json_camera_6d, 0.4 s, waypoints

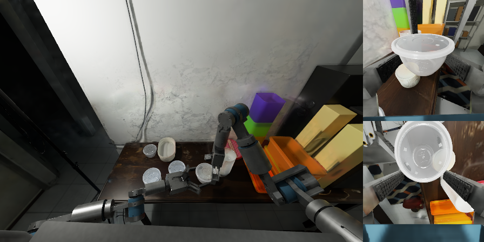R 162 277 639, 2 79 61, 21 -60 77, 90. L 133 288 660, 91 -2 41, 36 56 -75, 85. Base. Camera 813, -2 -80 -60
{"right": {"position": [0.162, 0.277, 0.639], "rotation": [-0.978, -0.106, 0.178, 0.206, -0.599, 0.774], "gripper": 0.090}, "left": {"position": [0.133, 0.288, 0.660], "rotation": [0.214, -0.830, -0.516, 0.356, 0.558, -0.750], "gripper": 0.085}, "base": [0.000, 0.000, 0.000]}

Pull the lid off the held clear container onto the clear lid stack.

{"right": {"position": [0.164, 0.273, 0.632], "rotation": [-0.978, -0.105, 0.179, 0.207, -0.596, 0.776], "gripper": 0.050}, "left": {"position": [0.133, 0.286, 0.659], "rotation": [0.210, -0.830, -0.516, 0.357, 0.557, -0.750], "gripper": 0.044}, "base": [0.000, 0.000, 0.000]}
